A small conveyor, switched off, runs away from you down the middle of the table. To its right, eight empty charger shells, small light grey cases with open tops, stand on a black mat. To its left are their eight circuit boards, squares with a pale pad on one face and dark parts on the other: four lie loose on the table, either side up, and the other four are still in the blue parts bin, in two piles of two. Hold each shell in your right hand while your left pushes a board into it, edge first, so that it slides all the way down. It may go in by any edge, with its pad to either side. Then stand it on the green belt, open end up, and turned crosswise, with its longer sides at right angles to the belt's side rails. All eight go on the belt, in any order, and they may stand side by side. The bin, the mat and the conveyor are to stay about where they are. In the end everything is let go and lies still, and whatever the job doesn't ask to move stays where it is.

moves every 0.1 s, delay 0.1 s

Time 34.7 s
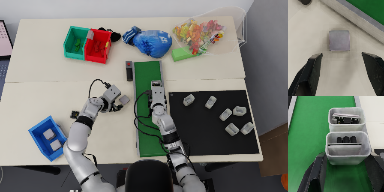C567 R508742355497557582600500503046e526719280 L466742346548577541566499425054e440689287

R500500500499500500522 L502508502
R500500500499500500522 L504516505500499500500
R500487496500500500516 L506519509
R501473493 L506517510
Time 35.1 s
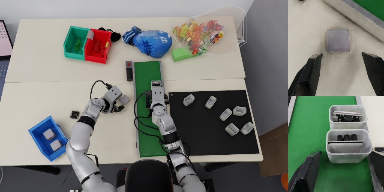C567 R508743355497558581600499504066e526719280 L468746346548578540566498425054e442691287

R510457487501503500500 L504513509
R521452482500506500500 L501510508
R543467480500512501500 L499507506
R562487480500518501500 L499505504
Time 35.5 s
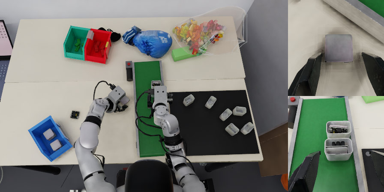C567 R512729350500558582600499500067e526719280 L470750349549577541567497426054e447696289

R573503480500521500500 L498502502501499501488
R574506480500522500500 L499501501501500501488
R571507476500521500500 L500500501501500501474
R569508472500521500500 L500501501501501502479
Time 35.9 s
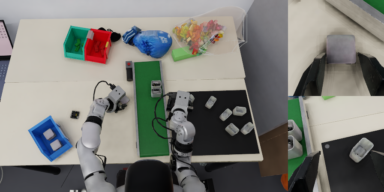C567 R536730343520558579597499476067e530723276 L470751349549576542567498426040e448697289

R567509467501521500500 L500501500500501501487
R566508465501521500500 L499500500500501501488
R564508462501520500500 L498493499500500501488
R564508461501520500500 L497486498
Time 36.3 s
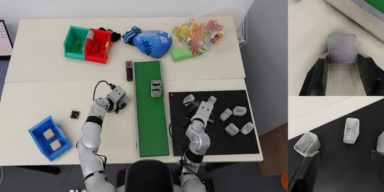C567 R563734330542559569586499449067e537728268 L470751349548577542567498426036e447696289

R560508460501519500496 L498477496
R558507461501518500500e525505476 L500473495
R547505467501515500500e522503479 L501477495
R537504474501512501500 L503482496
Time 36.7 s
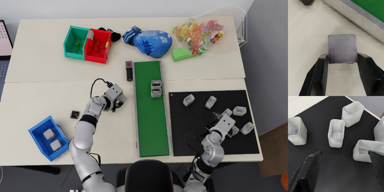C567 R583737316557558558573498431064e544730262 L467743348547578543567500426036e443691288

R520504486501507502500 L504490498
R512502492500504501500 L503494499
R506501497 L503497500
R504501498 L503496501
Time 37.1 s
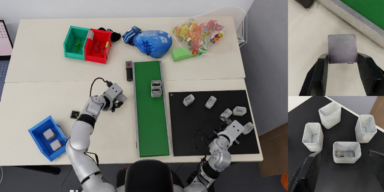C567 R588738313559559555569500427064e546730259 L468741347547578541567500425036e441688288

R503501498 L502496502
R503500498 L502496502
R503500498 L502496502
R502501498 L501497501
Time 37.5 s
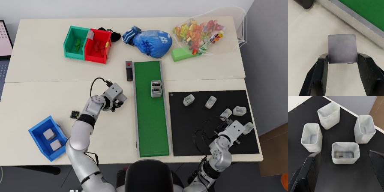C567 R588738313559559555569500427064e547730259 L468741348547578542567499426036e441688288

hold
hold
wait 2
R501503501 L501492499503503500490
R503506502500501499500 L501484499507506499490
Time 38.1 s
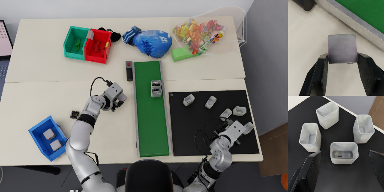C567 R589739312559559555568499427064e547731258 L468739348548577542567499426036e440687287

R505513504 L503479497513514502490
R506518506501502499500 L506478496518521506490
R506520506 L508480494522527510490
R505519506 L508484492523530513490
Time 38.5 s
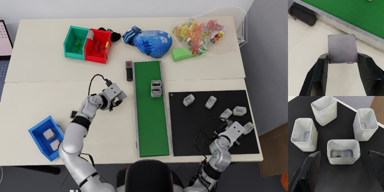C567 R590745313560559554567499426064e548731256 L468731347553570547551518416036e436685284

R504516504 L508487492523531514490
R503512503 L508488492524531515490
R502508503 L507490492524530516490
R502505502 L506491491524530516490
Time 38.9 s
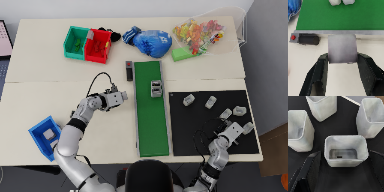C567 R591750314560559554567500425064e548731254 L470727345558567547519545413036e434683282

R501502501500500499488 L506492492524529516490
R501500500500500499488 L505492492525529516490
R501499500500500499473 L504492493525528516490
R501499500500501499479 L504493492525528516490
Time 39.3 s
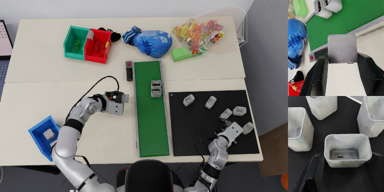C567 R591751315560559554567500426046e548732254 L472722343562564546475571434036e433682281

R501499500500501499486 L504493491525528515490e499501499
R501499500500500499486 L504493490525528515490e499501499
R498484500503500497486 L504491491525528514490
R497470499505500495490 L504491491525528514490
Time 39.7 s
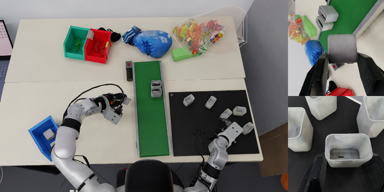C567 R591751315561559554567499425046e548732254 L474720340565562544448578466036e433681281

R482454499507491493490 L504490491525528513490
R468448501508481493490 L505491490525529513490
R444459507507465494490 L505491489526529512490
R428474511506453495490 L506490488526529511490
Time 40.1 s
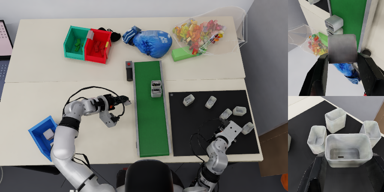C567 R583734315554548569579498439046e550731251 L476715337571559539432571518036e433679280

R416487515503444497490e531488470 L507488488526530509490
R411490517502442499490e536481481 L508487488526530508490
R410492516499442500490 L508487487526531507490
R410494513495443501490 L509487487526531506490
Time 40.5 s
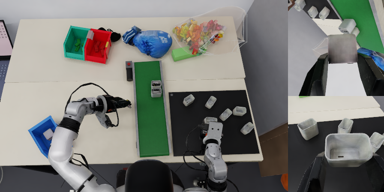C567 R558730320508545589600494494046e559726246 L478711333577555531438555556036e432677279

R415497511491444499490 L512488488527531504490
R418499509488445497490 L513491488527530503490
R422502507487446493490 L516496490527529502490
R425503507487447490490 L518500491528528502490
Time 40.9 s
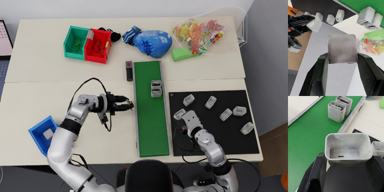C567 R522725325444553564572493569046e566713263 L483706329585550517467526591036e432677279

R432505507489450486490 L519504494526525501490
R437507508490453483490 L519505495523522500490
R451508507493462484490 L516506498518516499490
R464507508496470486490 L512506500514511499490
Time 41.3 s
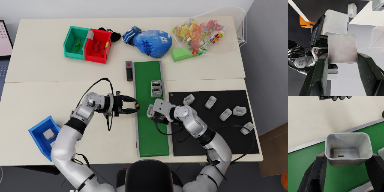C567 R499724327429567522524493597046e558701283 L489707328588547508491502600036e434680281

R485504507498485493490 L507504501508506499490
R496499507500495498490 L503502500504502500490e503497502
R501495506 Le501496500
R499492505
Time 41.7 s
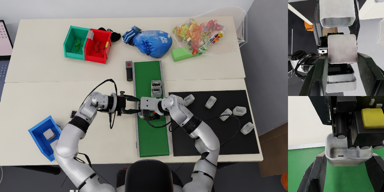C567 R493728327433574505503495600046e548696289 L491708328588547506498491600036e435681283

R498492505 L500503499
R497491504 L500502500
R498491504
R498493503
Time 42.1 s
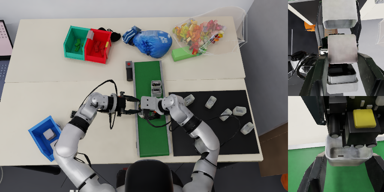C567 R493727328433574506503495600046e548696290 L491708327588546506498492600036e435680282

R499496502
hold
hold
hold
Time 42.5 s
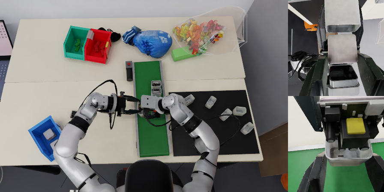C567 R493726329432573507504494600046e548696290 L491709328589546506498492600036e435680283

hold
L500503501
L500505503
L500507503
L500507502
L499508500e504496502
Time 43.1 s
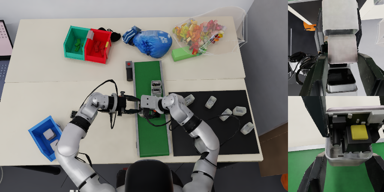C567 R493726329432573507504494600046e548696290 L491710328589545506497492600036e436681283

L498509500e504495502
L498509501
L499510501
L501509501
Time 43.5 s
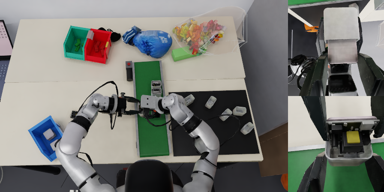C567 R493726329432573507504494600046e548696290 L491713328589546505498492600036e437681284

L501511501
L501507501
L499504501e503497502
L499502500e503495501
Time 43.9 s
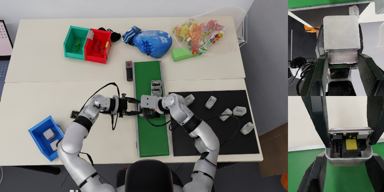C567 R493726329432573507504494600046e548696290 L492716328589546505498492600036e437682285

hold
hold
hold
hold
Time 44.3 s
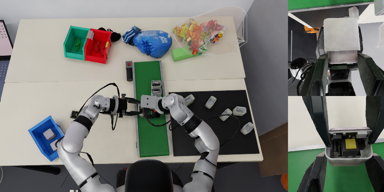C567 R493726329432573507504494600046e548696290 L492716329589546506498492600036e438681285

L500500500500501500516
L500500500500500500516
L500500500500500500511
hold
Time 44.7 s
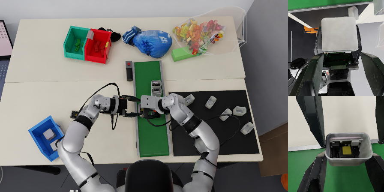C567 R493726328432573506503495600046e548696290 L492716329589546506498492600050e438681285

hold
hold
hold
L489496501492494500500
